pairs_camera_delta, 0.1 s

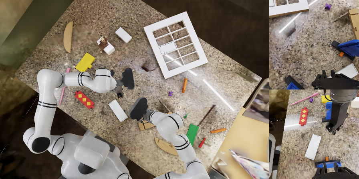R 12 110 964, -36 -3 93, 57 -80 19, 24. L -73 10 1037, 14 15 98, 15 97 -17, 20. Camera 1163, 1 -11 -99

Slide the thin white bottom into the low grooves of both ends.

R: position x=-29 y=-2 z=-1 rotation rx=-3.3 ry=+6.1 rz=+1.1 grip=-1 | L: position x=-15 y=-20 z=-12 rotation rx=-0.2 ry=-2.6 rz=-7.4 grip=+1
